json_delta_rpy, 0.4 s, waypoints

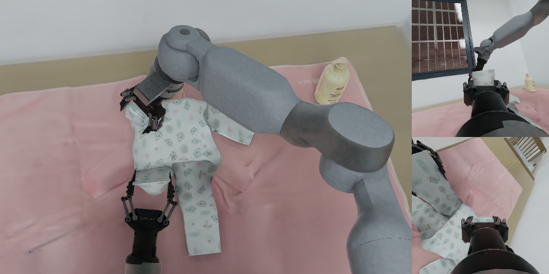R 624 121 158, 9 47 -88, 69 61 40, 75. L 458 74 201, 95 -18 24, -15 -98 -15, 73. Camera 90 -2 1002, 49 -5 -87, -11 -99 0

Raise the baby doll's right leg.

{"right": {"position": {"x": -5.6, "y": -22.7, "z": 58.2}, "rotation": {"roll": 0.2, "pitch": 0.0, "yaw": -0.1}, "grip": 0.74}, "left": {"rotation": {"roll": 0.0, "pitch": -0.1, "yaw": 0.0}, "grip": 0.33}}
